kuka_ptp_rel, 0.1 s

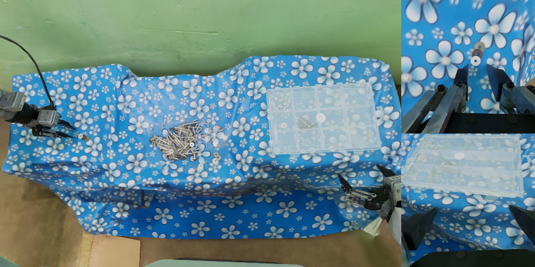R joints -123 69 70 135 29 -28 -29, 294 -329 105, 78 22 -59, 26 -97 -3, 101. L joints 127 28 -47 -63 -45 -31 60, 419 495 42, -4 -38 -93, -100 8 1, 26. Camera 140 2 873, 31 9 -95, 2 -100 -9

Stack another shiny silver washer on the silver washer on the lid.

L: PTP_REL {A1 0.51, A2 0.05, A3 -0.13, A4 0.36, A5 -0.01, A6 -0.26, A7 -0.14}
L: GRIP(26.4)
